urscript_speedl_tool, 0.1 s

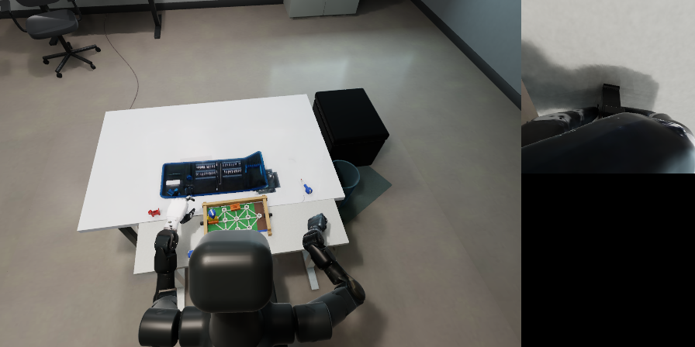R 303 1217 528, 34 94 6, -20 1 98, 15, tips -33 90 167, -36 131 177, -33 94 115, -52 94 112, -70 99 108. L -280 1091 580, 47 66 58, -6 -63 77, 30, tips 3 90 164, 5 143 177, 14 99 111, 32 102 111, 50 107 111. Camera 1237, 1 82 57, 100 -2 0

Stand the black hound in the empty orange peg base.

speedl(in_tool([0.021, 0.018, -0.129, -0.13, 0.05, -0.12]), a=5) # right
rq_move(237) # right
set_thumb([0.000, 0.000, 0.000]) # right
set_index([0.000, 0.000, 0.000]) # right
set_middle([0.000, 0.000, 0.000]) # right
set_ring([0.000, 0.000, 0.000]) # right
set_little([0.000, 0.000, 0.000]) # right
speedl(in_tool([0.000, 0.000, 0.000, 0.00, 0.00, 0.00]), a=5) # left
rq_move(157) # left
set_thumb([0.000, 0.000, 0.000]) # left
set_index([0.000, 0.000, 0.000]) # left
set_middle([0.000, 0.000, 0.000]) # left
set_ring([0.000, 0.000, 0.000]) # left
set_little([0.000, 0.000, 0.000]) # left
